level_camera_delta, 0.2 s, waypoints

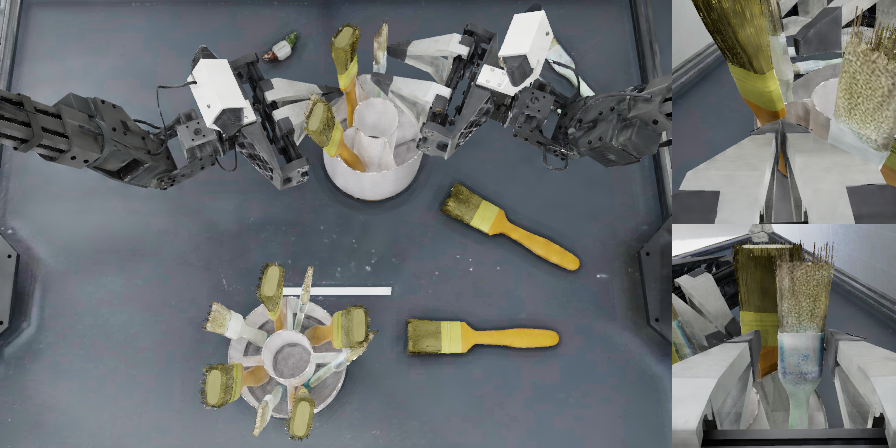R 59 676 378, -92 5 39, 39 15 91, 35. L -10 712 352, 90 12 42, 42 -1 -91, 0. Camera 822, 0 96 28, 100 0 0

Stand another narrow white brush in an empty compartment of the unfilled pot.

R500500500500500500505 L491526493497501509500
